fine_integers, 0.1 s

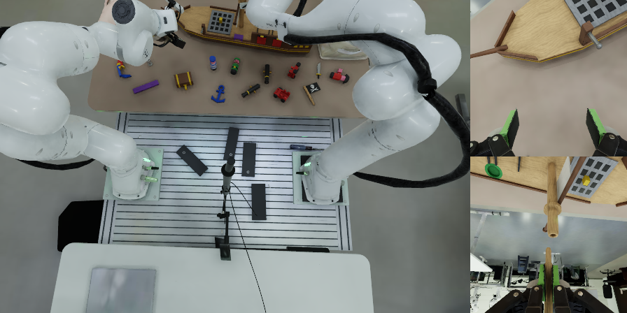R 582 -48 298, 62 9 -78, -15 99 -1, 10. L 474 228 110, 48 -19 -86, -56 -81 -14, 87. Camera -240 -26 1003, 25 0 -97, 3 -100 1
58179,-4797,29772,-1957,24522,538,981,47361,22786,11022,28439,-9481,8356,8700

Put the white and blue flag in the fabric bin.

56527,-8897,28059,293,24834,1563,9,47362,22786,11022,28439,-9480,8356,8700
